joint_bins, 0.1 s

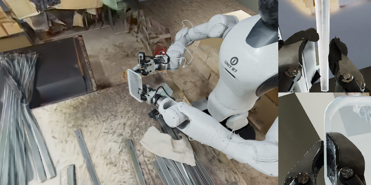R joints -69 -39 56 -125 58 -9 -42, 515 -213 339, 99 6 10, 7 33 -94, 2. L joints 20 -66 -19 -84 -144 20 16, 510 -118 284, 31 -89 -33, 95 27 16, 9. Camera 679 321 909, -20 -55 -81, -94 34 0

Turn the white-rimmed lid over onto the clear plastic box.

127 128 128 127 128 128 128 43 128 128 128 128 128 128 128 0
